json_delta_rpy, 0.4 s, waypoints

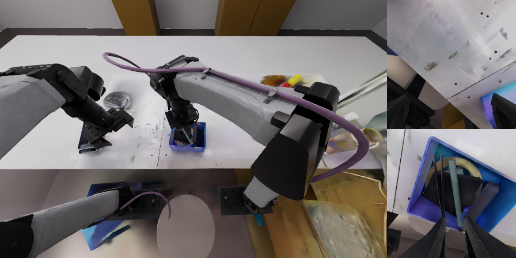R 266 22 140, 0 0 -100, 36 -93 0, 19. L 234 263 152, -1 1 -100, 76 -64 -1, 89. Camera 53 -6 550, 44 -3 -90, -3 -100 2

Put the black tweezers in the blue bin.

{"right": {"position": {"x": -26.3, "y": -132.2, "z": 22.0}, "rotation": {"roll": 0.1, "pitch": 0.3, "yaw": -4.3}, "grip": 0.88}, "left": {"position": {"x": -0.1, "y": 0.0, "z": -0.1}}}
